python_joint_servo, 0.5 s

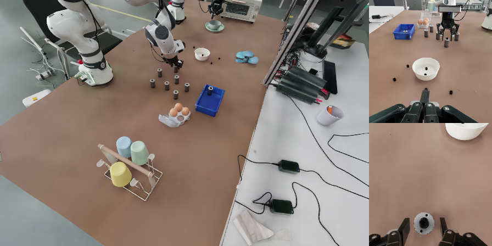R joints -19 26 54 -145 53 174 -115, 373 -206 47, -2 50 -87, 100 5 0, 50. L joints -42 -2 38 -149 -79 121 143, 420 308 200, 8 -86 -50, -100 -9 0, 0. Camera 832 -1083 769, -21 54 -82, 89 45 6
right.servo_j([-0.335, 0.461, 0.947, -2.534, 0.918, 3.028, -2.000])
right.gripper.move(0.050)
left.servo_j([-0.741, -0.035, 0.661, -2.606, -1.385, 2.119, 2.491])
left.gripper.move(0.000)

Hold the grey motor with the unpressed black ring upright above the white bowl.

right.servo_j([-0.335, 0.461, 0.946, -2.534, 0.916, 3.028, -2.000])
right.gripper.move(0.010)
